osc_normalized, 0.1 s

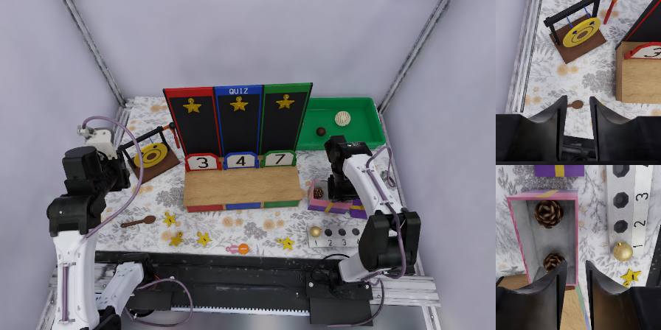R 256 -296 133, -3 -35 -94, -100 8 0, 24. L 226 338 304, 81 12 -58, 14 -99 -1, 28. Camera -148 -20 999, 51 1 -86, 4 -100 1

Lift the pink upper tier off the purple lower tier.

[0.000, 0.000, 0.000, 0.000, 0.000, 0.000, 0.45, 0.000, 0.000, 0.000, 0.000, 0.000, 0.000, 0.33]
